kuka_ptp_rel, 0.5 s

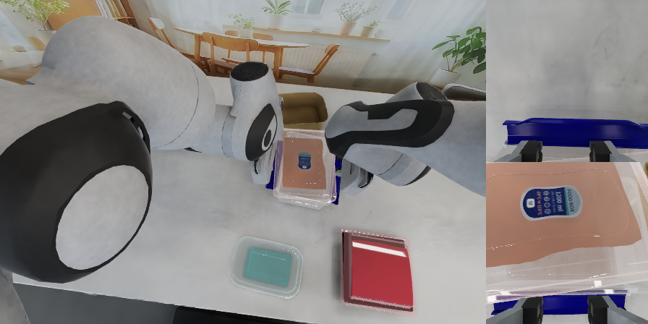R joints -24 24 25 -128 14 151 -54, 549 -184 99, 3 28 -96, 100 -8 1, 33. L joints -3 29 -19 -120 -9 150 -53, 543 -13 89, -4 -23 -97, 100 -6 -3, 34. Camera 137 2 768, 49 7 -87, 16 -99 1

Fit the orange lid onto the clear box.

R: PTP_REL {A1 -0.48, A2 0.01, A3 0.45, A4 -0.14, A5 -0.84, A6 0.13, A7 0.62}
R: GRIP(34.7)
L: PTP_REL {A1 -1.08, A2 -0.21, A3 0.88, A4 0.14, A5 -0.49, A6 -0.24, A7 0.03}
L: GRIP(35.0)
